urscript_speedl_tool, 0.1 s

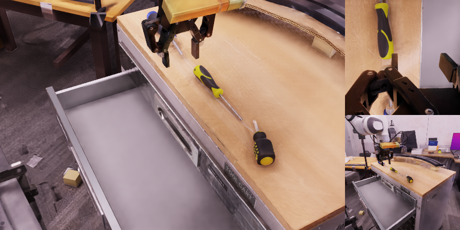R 16 469 670, 4 100 -1, -91 3 -42, 61. Camera 539, 0 68 73, 100 0 0

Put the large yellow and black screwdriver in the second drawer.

speedl(in_tool([0.004, -0.021, 0.003, 0.00, 0.00, 0.00]), a=5)
rq_move(78)
